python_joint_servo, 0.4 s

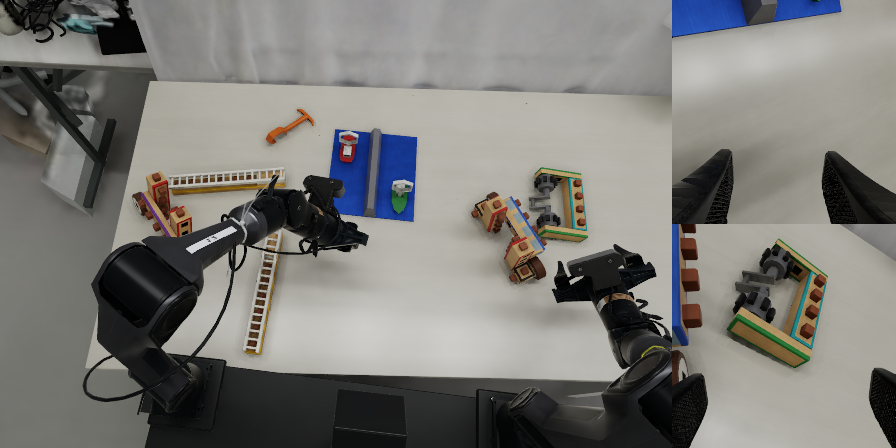R joints -43 88 -21 -61 -35 -4, 301 -428 120, 81 -7 -58, 26 -84 47, 93. L joints -32 102 -58 -33 33 8, 295 44 106, 16 -44 -89, -27 -88 39, 51. Camera -38 35 950, 39 3 -92, 11 -99 2
right.servo_j([-0.749, 1.538, -0.372, -1.061, -0.619, -0.077])
right.gripper.move(0.093)
left.servo_j([-0.551, 1.776, -1.009, -0.581, 0.578, 0.133])
left.gripper.move(0.051)

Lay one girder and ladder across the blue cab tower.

right.servo_j([-0.844, 1.711, -0.298, -1.315, -0.954, -0.088])
right.gripper.move(0.094)
left.servo_j([-0.794, 1.567, -0.695, -1.019, 0.065, 0.413])
left.gripper.move(0.052)
